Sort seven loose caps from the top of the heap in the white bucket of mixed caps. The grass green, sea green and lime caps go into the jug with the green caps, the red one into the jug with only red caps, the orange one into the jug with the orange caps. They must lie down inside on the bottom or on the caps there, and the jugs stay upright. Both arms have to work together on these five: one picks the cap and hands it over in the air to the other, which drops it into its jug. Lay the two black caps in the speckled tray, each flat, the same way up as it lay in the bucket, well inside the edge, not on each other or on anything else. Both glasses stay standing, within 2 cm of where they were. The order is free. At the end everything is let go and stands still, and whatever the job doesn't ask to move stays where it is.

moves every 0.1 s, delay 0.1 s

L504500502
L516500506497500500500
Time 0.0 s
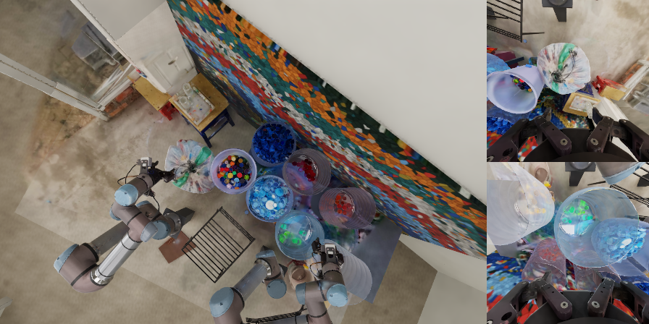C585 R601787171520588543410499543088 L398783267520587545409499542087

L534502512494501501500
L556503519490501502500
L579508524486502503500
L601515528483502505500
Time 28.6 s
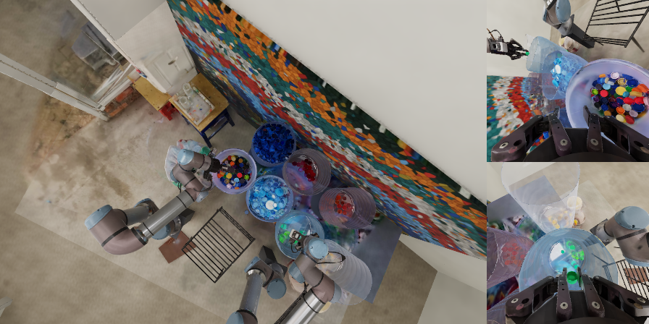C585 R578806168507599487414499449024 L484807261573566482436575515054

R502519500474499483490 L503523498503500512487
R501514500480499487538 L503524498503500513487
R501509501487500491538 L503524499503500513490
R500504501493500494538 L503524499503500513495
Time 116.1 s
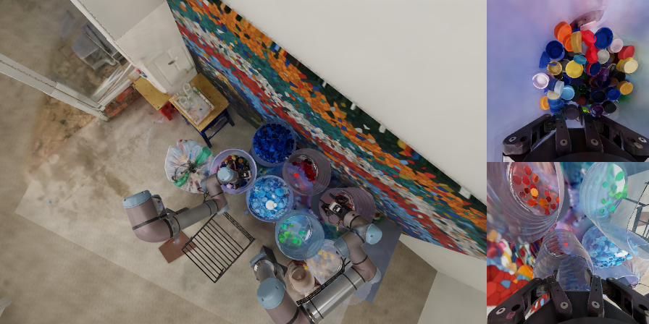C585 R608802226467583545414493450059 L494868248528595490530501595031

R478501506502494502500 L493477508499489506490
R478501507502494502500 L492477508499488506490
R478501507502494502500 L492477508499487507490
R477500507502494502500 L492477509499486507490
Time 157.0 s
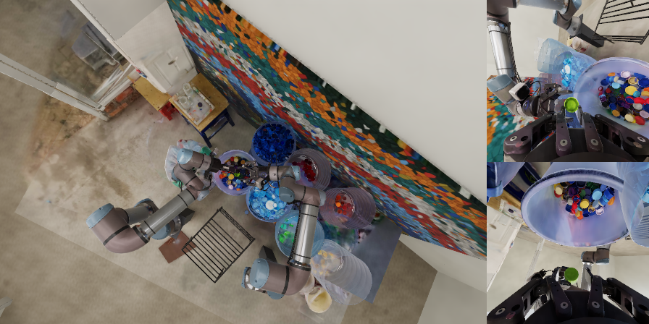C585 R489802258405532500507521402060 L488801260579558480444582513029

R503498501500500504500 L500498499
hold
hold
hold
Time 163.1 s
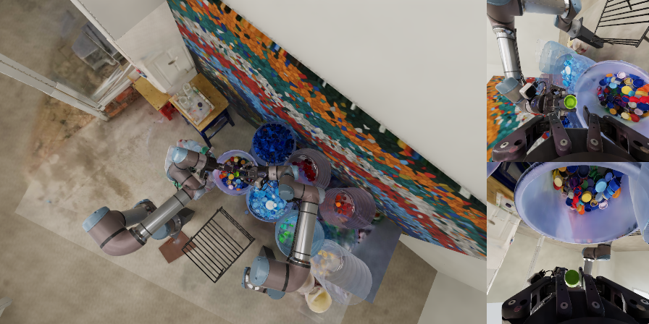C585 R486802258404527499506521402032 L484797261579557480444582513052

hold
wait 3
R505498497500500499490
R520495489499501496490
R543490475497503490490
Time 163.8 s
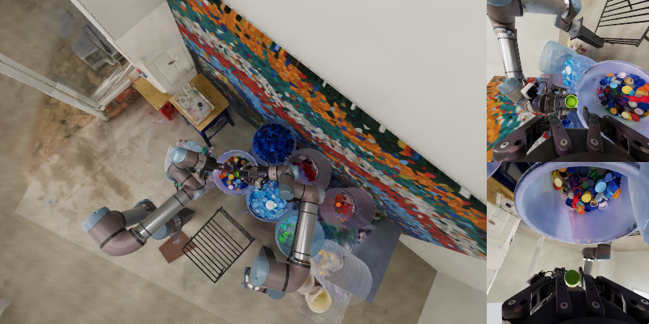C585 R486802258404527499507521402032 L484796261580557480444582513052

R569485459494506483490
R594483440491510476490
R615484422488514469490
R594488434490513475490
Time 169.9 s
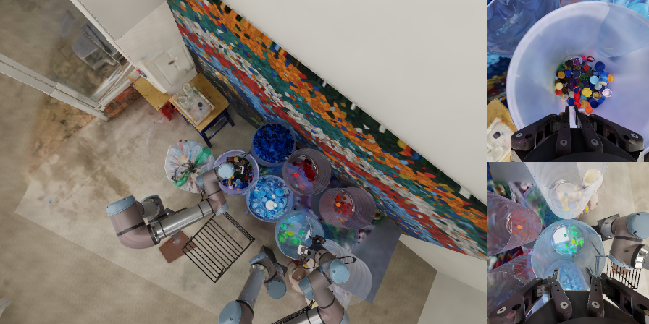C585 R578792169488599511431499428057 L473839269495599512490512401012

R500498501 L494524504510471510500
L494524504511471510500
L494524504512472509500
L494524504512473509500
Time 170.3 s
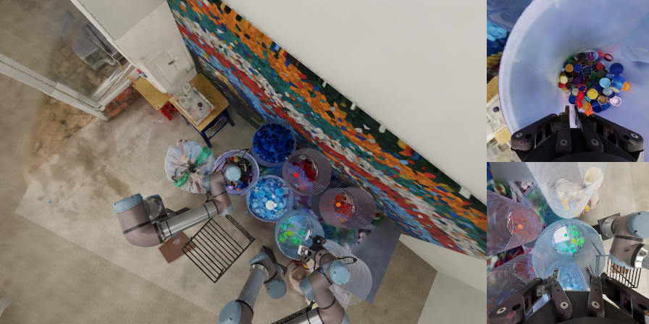C585 R578792169487598512431500428057 L472846270481597518516521404012

L494524504512473507500
L494523504512474506500
L495523504512475504500
L495522504511477502500
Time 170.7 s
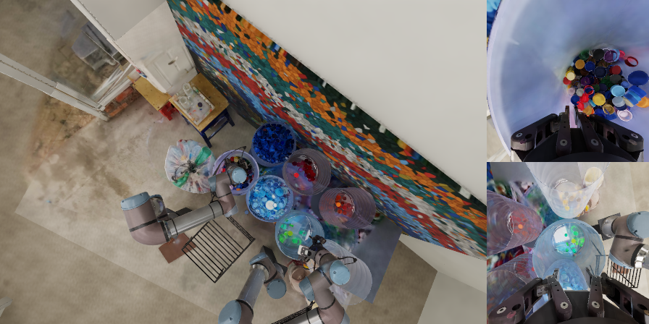C585 R578791169488598512431500428057 L470851271471593522536532412012

L496518503509482500500
L496517503508484500500
L496517502507486499500
L496516502507486499500
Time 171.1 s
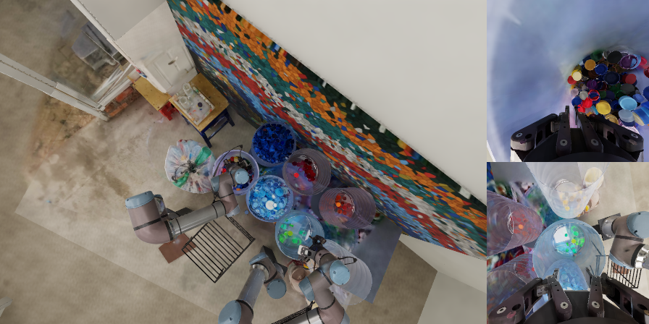C585 R578791169488599512431500428057 L469855272467591524550539422012

L496513502505489499500
L496512502505490499500
L496511502504491499500
L496511502504491499500
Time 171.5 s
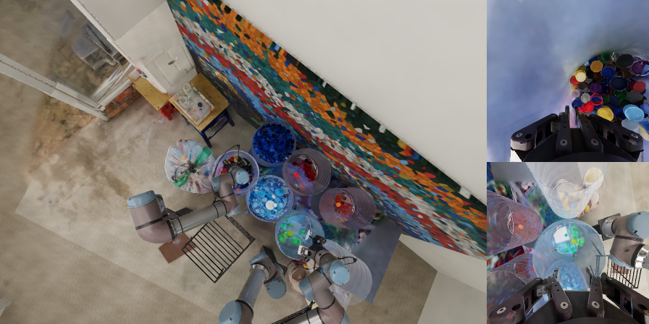C585 R578792169488599512431500428057 L468858272465590525558542430012

L497511502504492500500
L497511502504492500500
L497510501504493500500
L497509501504493500500
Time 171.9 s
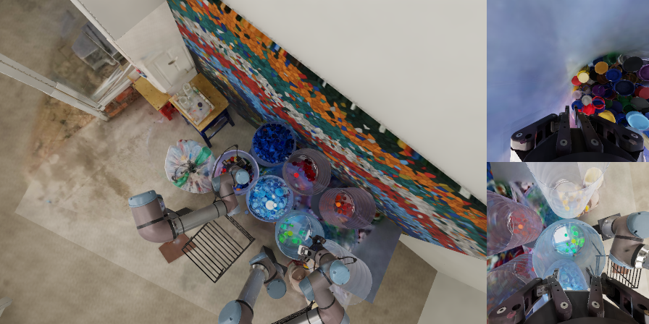C585 R578792169488599512431500428057 L468861273464590526563544435012

L497509501503494500500
L498508501503495500500
L498507501502495500500
L498506501502496500500
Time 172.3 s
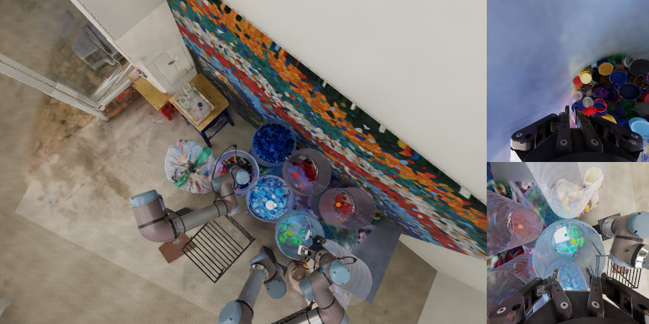C585 R578792169488599512431500428057 L467862273463589526566545440012

L498506500502496500500
L497506500502496500500
L497506501502497500500
L498506501502497500500
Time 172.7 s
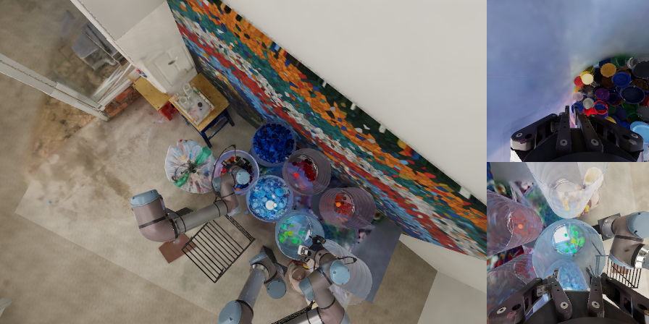C585 R578792169488599512431500428057 L467863273463589527568546443012

L498505501502497500500
L498505501502497500500
L498505500502497500500
L498505500501497500500
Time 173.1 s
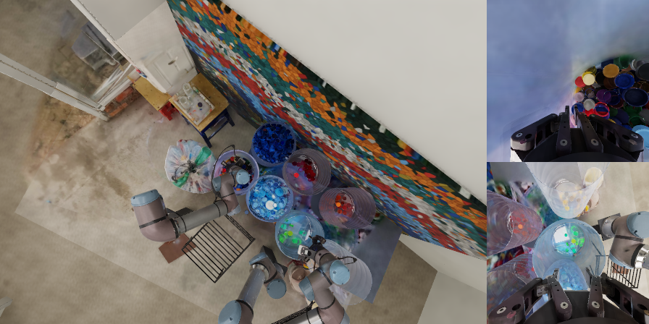C585 R578792169488599512431500428057 L467864274462589527570546446012

L498506500501497500500
L498505500501497500500
L498504500
L498503500
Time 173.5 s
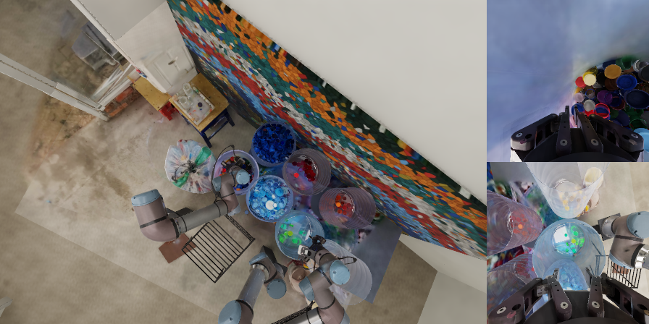C585 R578792169488599512431500428057 L466865274462588527571547448012

L498503500
L499502500
L499502500
hold
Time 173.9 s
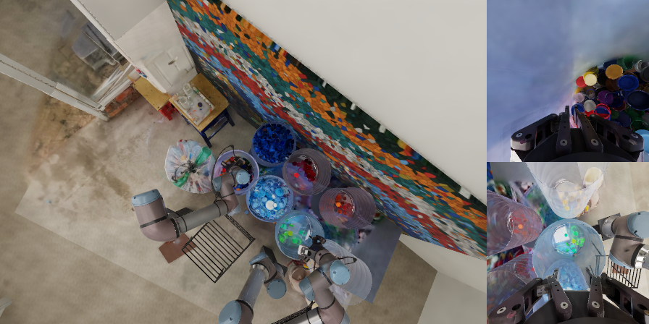C585 R578792169488599512431500428057 L466866274462588527572547449012

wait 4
L498500502
L495500504
L493500505
L492499506
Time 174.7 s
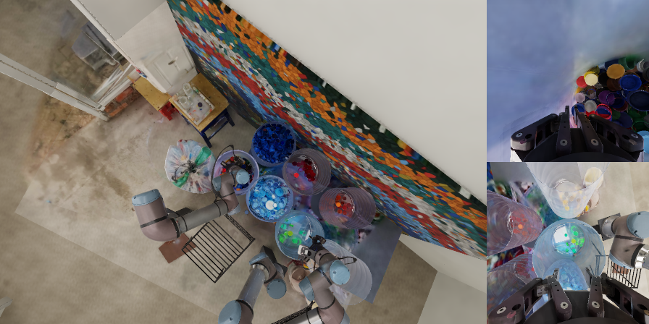C585 R578792169488599512431500428057 L466866274461588527572547449012

L492499506
L492498506
L492498506
L492498506
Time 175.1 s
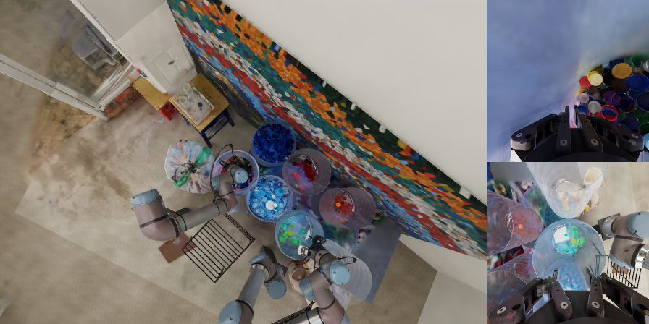C585 R578792169488599512431500428057 L464866275461588527572547449012

L492499506
L493499506
L495499504
L497499503
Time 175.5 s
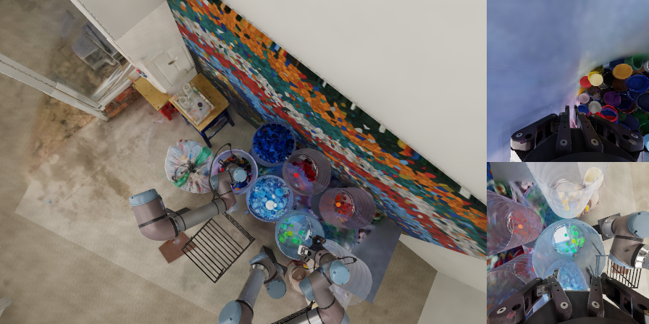C585 R578792169488599512431500428057 L462866277461588527572547449012

L500498500
L502497499
L504496497
L505496496
L506496496
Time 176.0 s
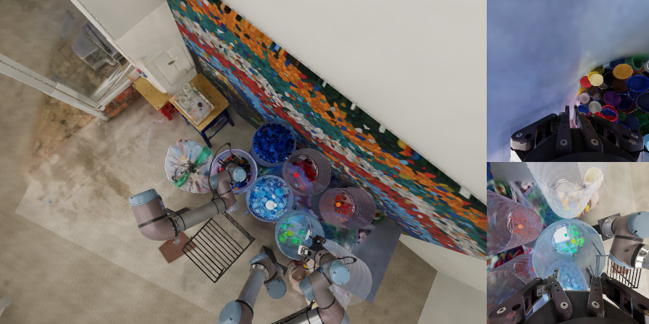C585 R578792169488599512431500428057 L461866277461588527572547449012

L509493494
L511489493
L511489493
L509491494
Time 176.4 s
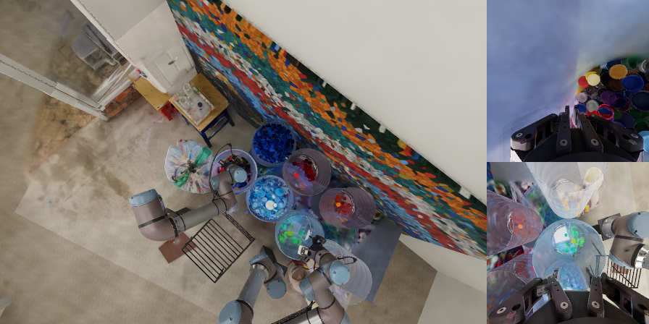C585 R578792169488599512431500428057 L463865276461588527572547449012

L506494496
L504496498
L503497499
L502498499
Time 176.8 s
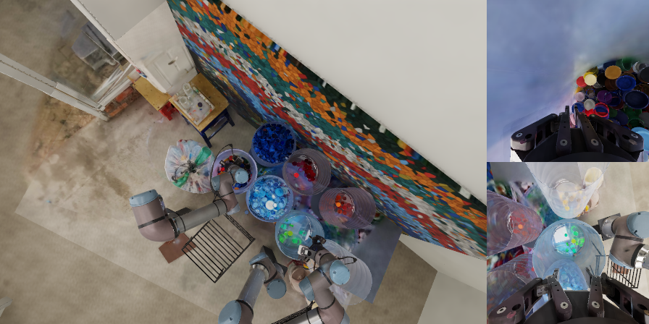C585 R578792169488599512431500428057 L464863275461588527572547449012

L502499499
hold
hold
hold
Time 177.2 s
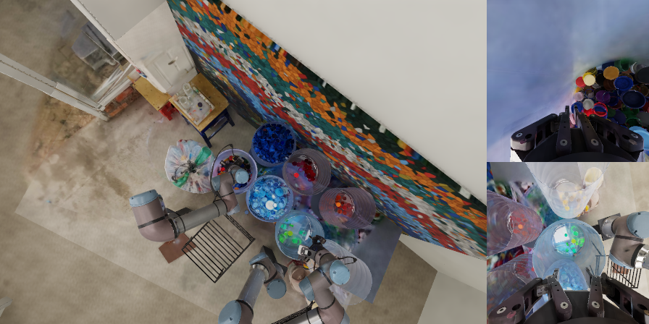C585 R578792169488599512431500428057 L465863275461588527572547449012

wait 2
L496504503
L492509506
L491510506
L488510507
L487509508
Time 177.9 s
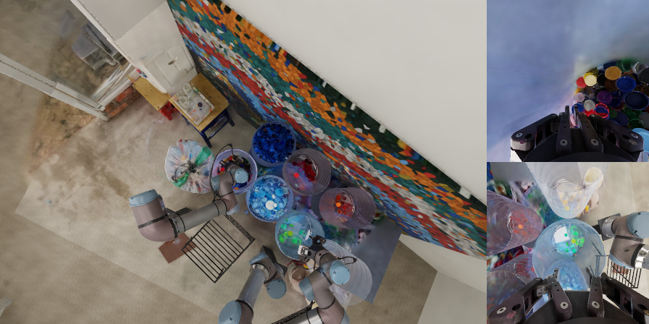C585 R578792169488599512431500428057 L464864275462588527572547449012

L488507508
L488505508
L490503507
L491502506
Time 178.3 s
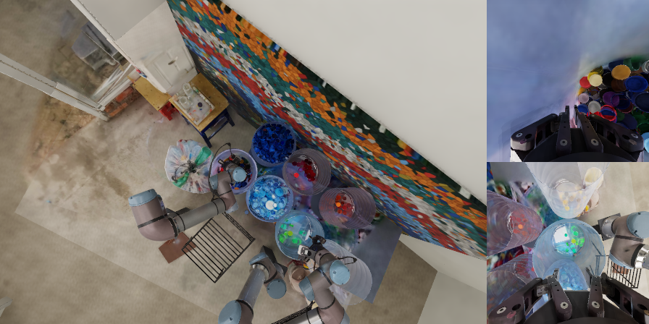C585 R578792169488599512431500428057 L461866277462588527572547449012

L493501505
L494501503
L500498499
L506496495
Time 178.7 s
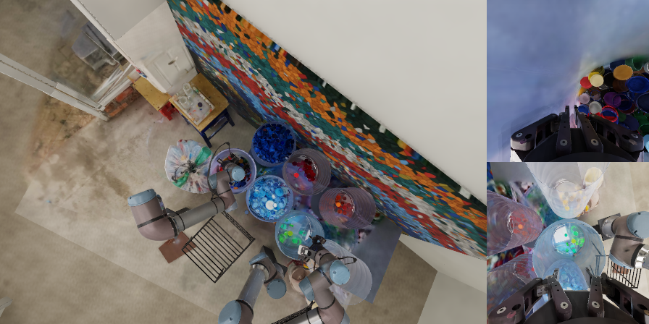C585 R578792169488599512431500428057 L460866278462588527572547449012

L507495494
L513495493500501497500
L516496492499502494500
L519497492499503492500
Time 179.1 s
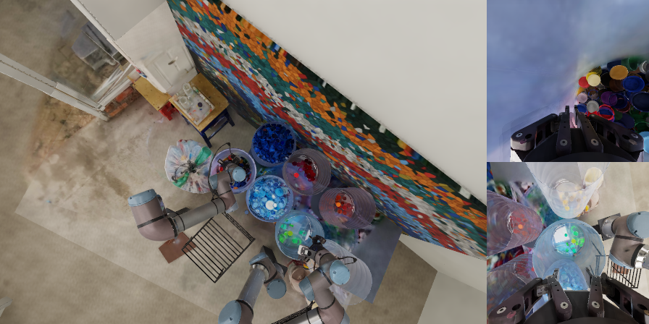C585 R578792169488599512431500428057 L462865277462588527572547449012

L522498491499504490500
L522499491499504490500
L520499492499504491500
L520499492498505491540
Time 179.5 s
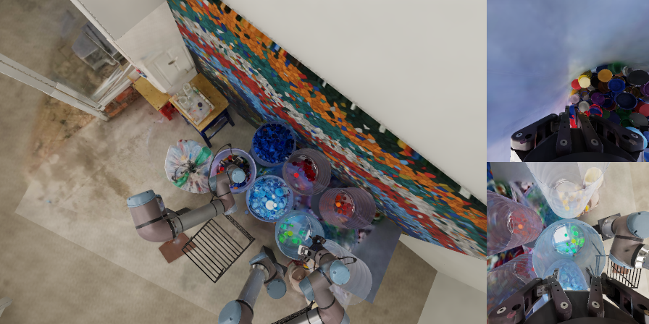C585 R578792169488599512431500428057 L467864275470591527574541446012

L520499492498505491540
L521499492498506491540
L522499491498507490540
L522499491499507490540
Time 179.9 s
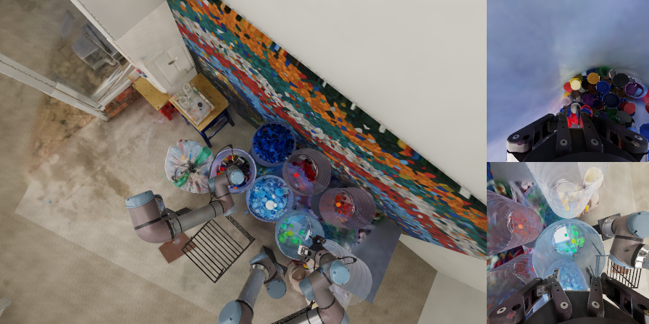C585 R578792169488599512431500428057 L471864274477593527575535443022

L521499492499507491540
L519499492499506491534
L517499493499505493532
L515499494499504493526
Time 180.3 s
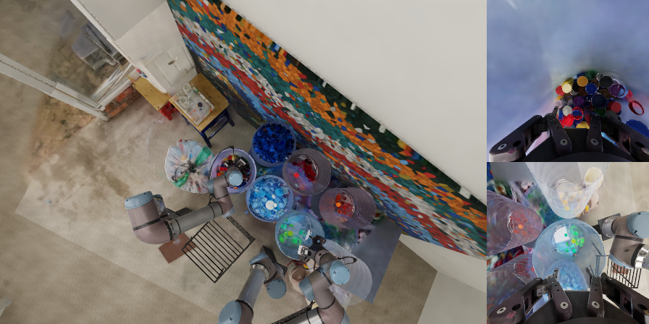C585 R578792169488599512431500428057 L476864272486595527574528439058

L514499494499504494514
L513499495500503494500
L512499495500503495500
L511500496500503495500
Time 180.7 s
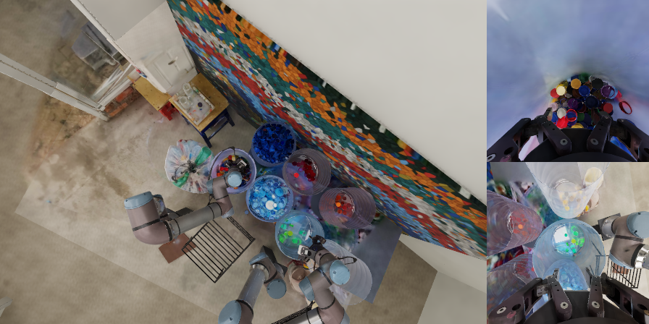C585 R578792169488599512431500428057 L480863270493596527573523436084

L509500496500502496500
L508500496500502496500
L507500497500502496500
L507500497500502497500
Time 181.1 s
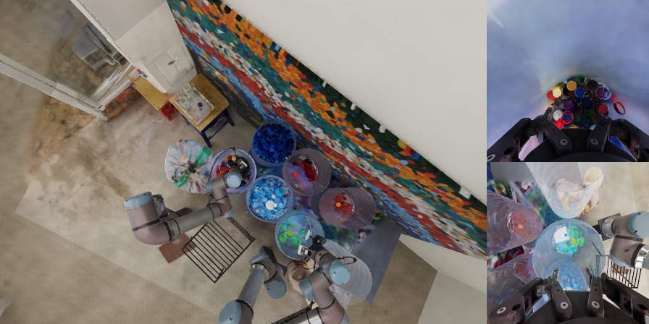C585 R578792169488599512431500428057 L483863269497596527573520435084

L506500497500502497500
L506500497500501497500
L505500497
L504500498499501498500
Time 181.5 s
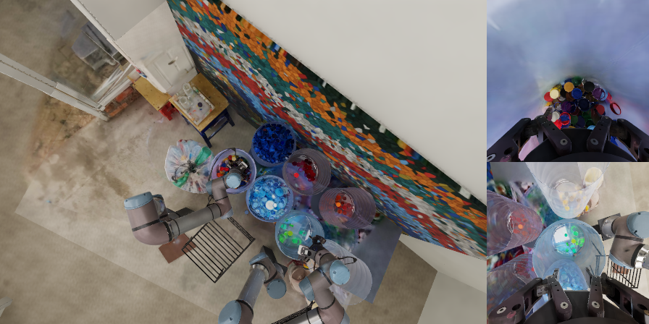C585 R578792169488599512431500428057 L485863269500596527573518434084

L504500498
L504500498499501498500
L504500499
L504500499
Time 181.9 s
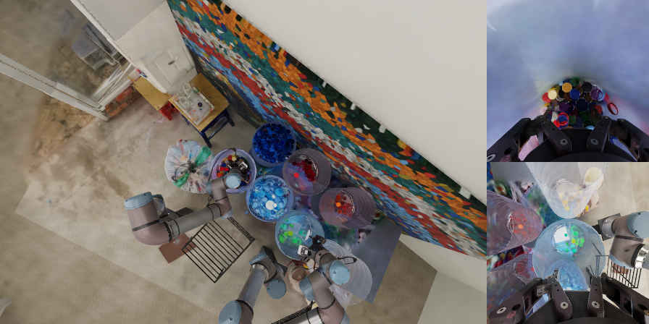C585 R578792169488599512431500428057 L486863268502596526572517433084

L503500499500501498500
L503500499
L503501499
L503501498500501498500
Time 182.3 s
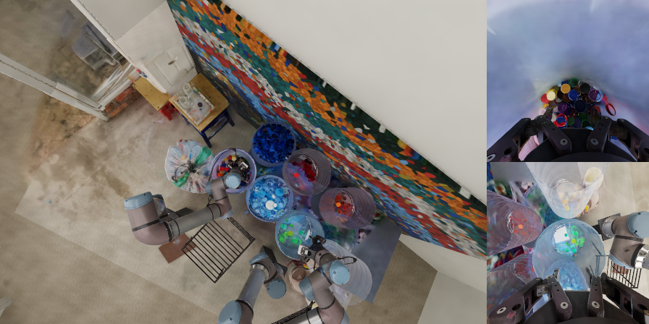C585 R578792169488599512431500428057 L487863268504596526572516433084

L503501498
L502501498
hold
hold
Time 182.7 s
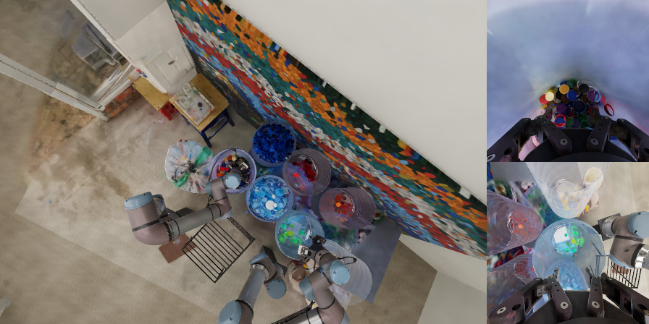C585 R578792169488599512431500428057 L488863267505596526572515432084

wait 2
L500506501
L500512503
L501517504
L500522505
